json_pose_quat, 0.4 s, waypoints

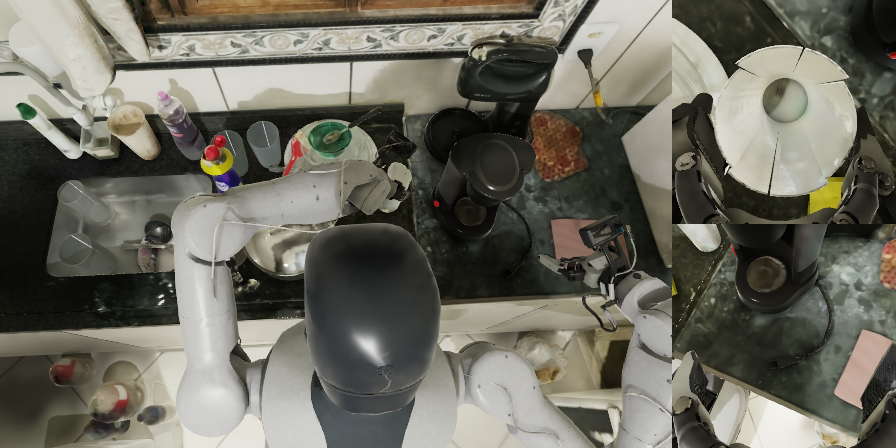R 255 -448 254, 76 32 -56, 38 -92 -1, 121. L 473 -125 122, 42 -38 -82, -67 -74 0, 91. Camera 1 28 1105, 35 -1 -94, -4 -100 -1
{"right": {"position": [0.255, -0.448, 0.254], "rotation": [0.096, -0.866, -0.170, -0.460], "gripper": 0.121}, "left": {"position": [0.473, -0.125, 0.122], "rotation": [0.108, 0.891, -0.341, 0.278], "gripper": 0.091}}

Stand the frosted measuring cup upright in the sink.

{"left": {"position": [0.473, -0.125, 0.162], "rotation": [0.107, 0.891, -0.341, 0.280], "gripper": 0.084}}
